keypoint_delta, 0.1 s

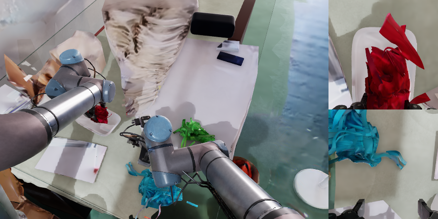R -74 832 448, -19 93 30, -94 -26 21, 87. L -291 849 631, 15 98 -9, 52 1 86, 56. Camera 953, 0 79 61, 100 0 0

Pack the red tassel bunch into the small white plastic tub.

R493501501504501498495499500 L496509498481499466522499535
